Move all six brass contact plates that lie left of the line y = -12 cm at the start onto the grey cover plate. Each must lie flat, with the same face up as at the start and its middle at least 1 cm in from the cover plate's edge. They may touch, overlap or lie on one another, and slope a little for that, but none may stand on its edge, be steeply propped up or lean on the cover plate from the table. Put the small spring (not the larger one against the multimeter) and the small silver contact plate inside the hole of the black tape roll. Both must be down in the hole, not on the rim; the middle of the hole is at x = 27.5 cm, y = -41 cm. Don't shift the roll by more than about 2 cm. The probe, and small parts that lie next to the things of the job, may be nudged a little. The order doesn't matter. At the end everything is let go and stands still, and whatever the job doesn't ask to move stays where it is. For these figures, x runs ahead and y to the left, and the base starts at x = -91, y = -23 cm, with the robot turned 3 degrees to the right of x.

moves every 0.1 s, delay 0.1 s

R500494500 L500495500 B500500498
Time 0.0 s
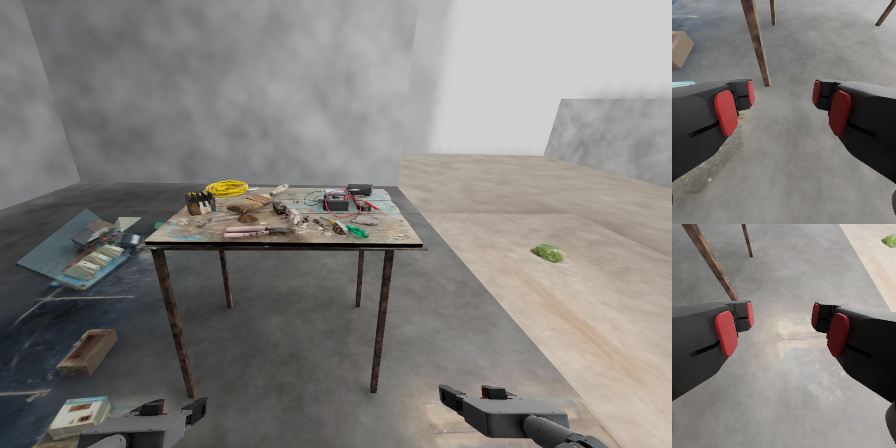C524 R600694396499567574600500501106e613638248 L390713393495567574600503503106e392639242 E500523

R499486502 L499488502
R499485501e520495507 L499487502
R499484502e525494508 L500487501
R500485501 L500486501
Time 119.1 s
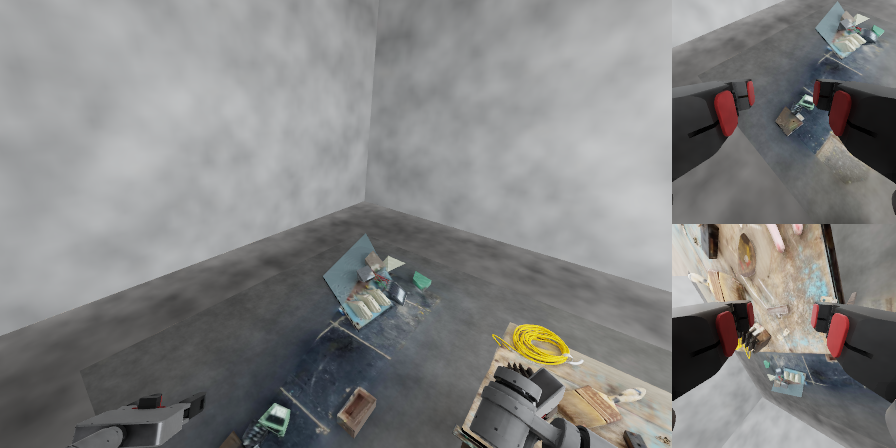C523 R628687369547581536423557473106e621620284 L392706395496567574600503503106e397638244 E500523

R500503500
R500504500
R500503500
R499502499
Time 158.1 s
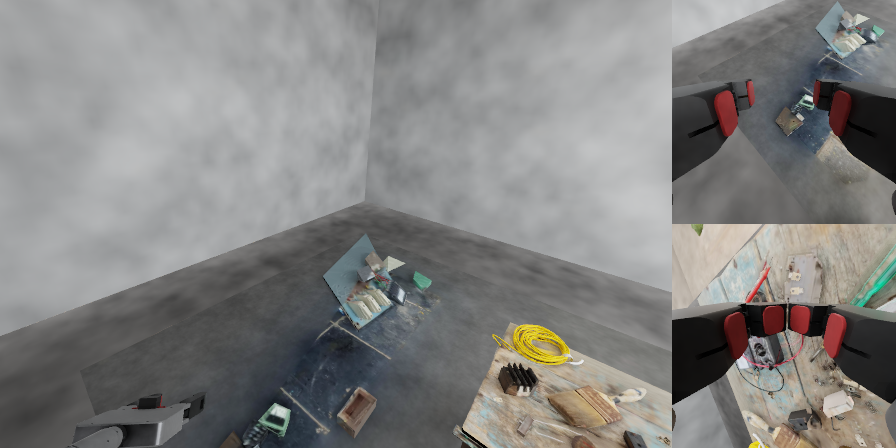C523 R745689306544589507418543462002e643623265 L392706395496567574600503503106e397638244 E500523

R506509491506501507500e508494502
R504508494506500505500e505496501
R502505497505500503500e503498501
R501503499502501502500e502498501
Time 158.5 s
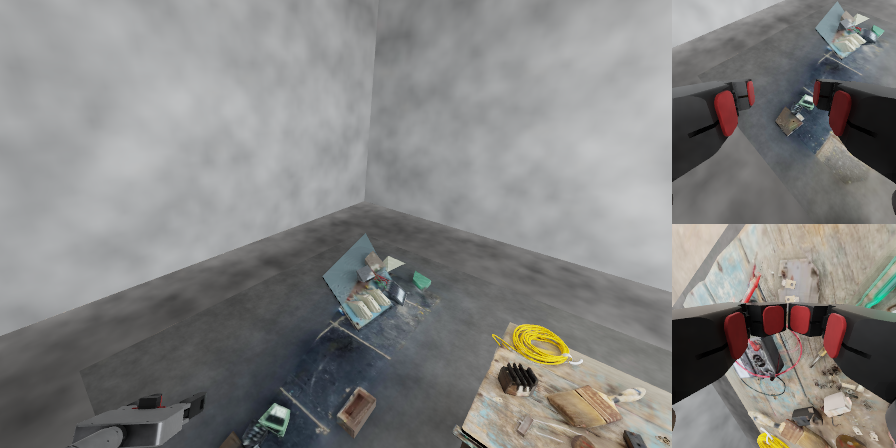C523 R746693303537592513415539465002e647621266 L392706395496567574600503503106e397638244 E500523

Re502498501
hold
hold
hold
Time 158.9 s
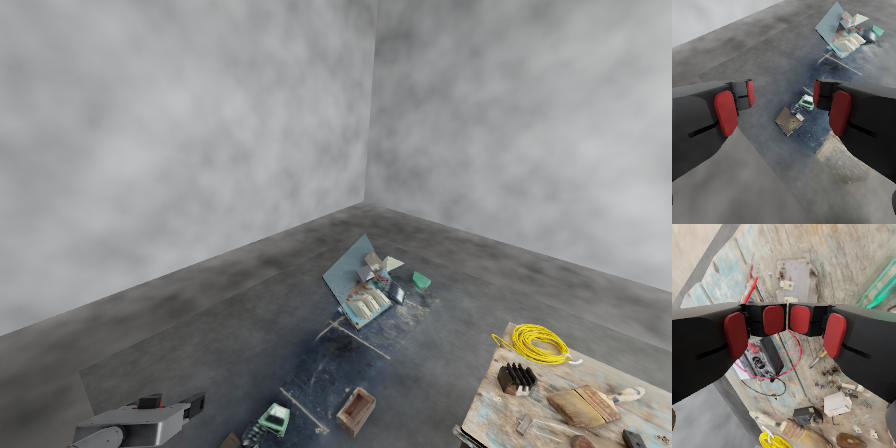C523 R747693303536592514414539466002e647620267 L392706395496567574600503503106e397638244 E500523

hold
R500502500
R500503500
R500504500
R500504500
R500504500
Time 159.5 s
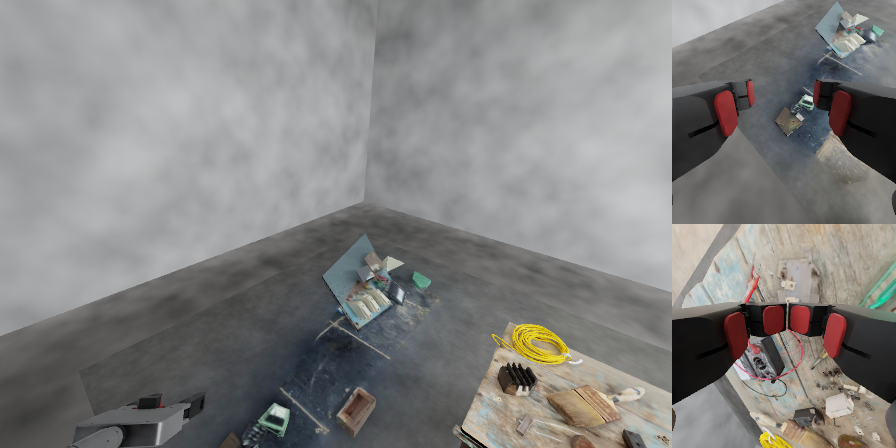C523 R747694303536592514414539466002e647620266 L392706395496567574600503503106e397638244 E500523

R500504500
R500503500
R499504500
R500504500
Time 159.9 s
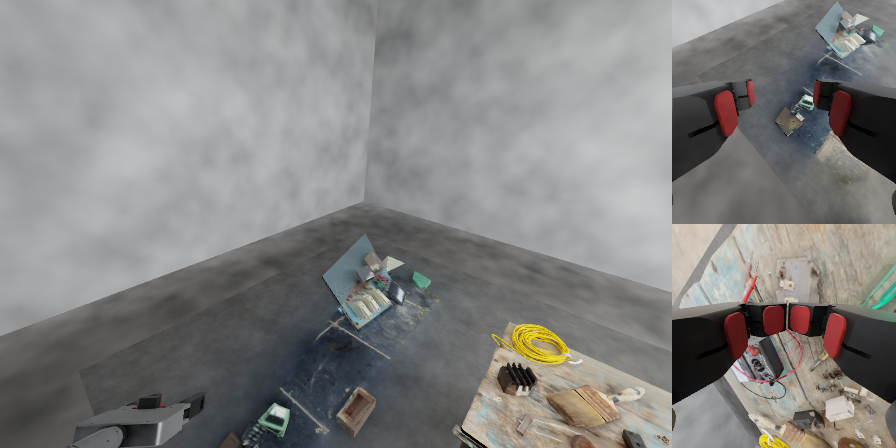C523 R747696303537592514414539466002e647621266 L392706395496567574600503503106e397638244 E500523

R500504500
R500503500
R500504500
R500503501
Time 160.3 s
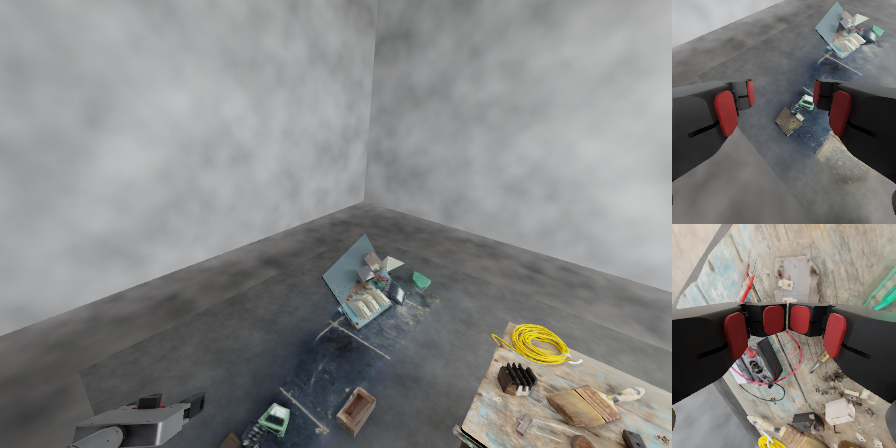C523 R747697303537592514414539466002e646621266 L392706395496567574600503503106e397638244 E500523

hold
hold
hold
hold
R498494499499500504540
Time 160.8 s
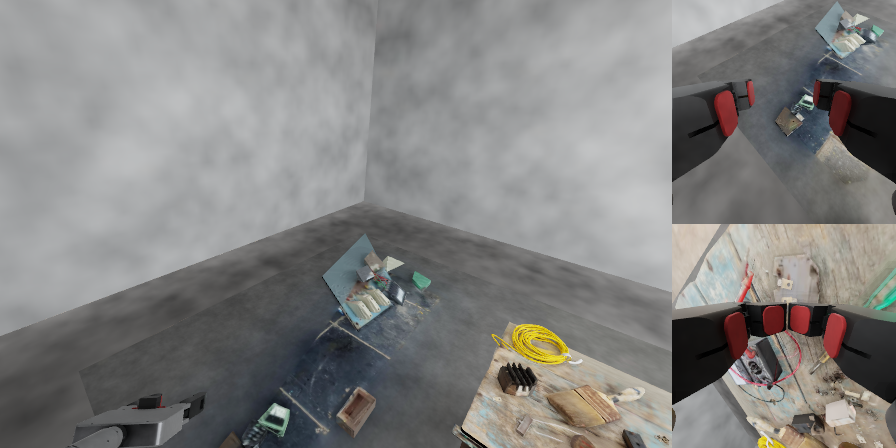C523 R747698303536592514414539466002e647620266 L392706395496567574600503503106e397638244 E500523

R496489498498500507540
R496486498497500508540
R496486498496500509540
R499485499498500505540
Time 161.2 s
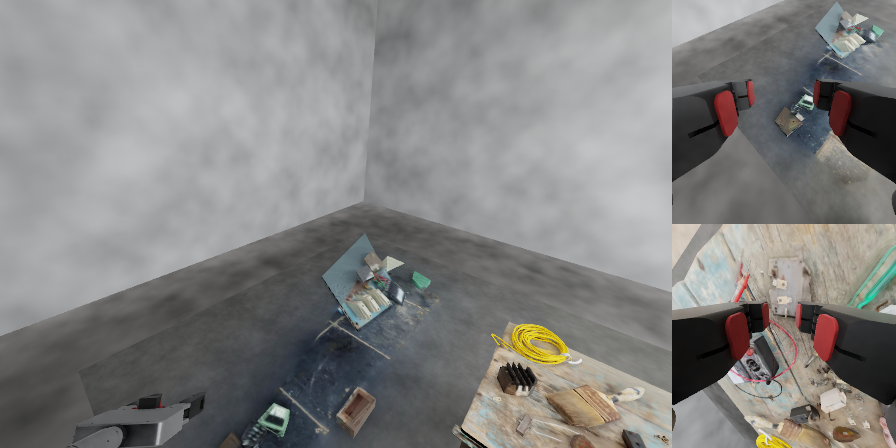C523 R745694303526596510411528465074e653613269 L392706395496567574600503503106e397638244 E500523

R501485501501500501524
R500487500500500500508
R500487500
R499487500501500499500
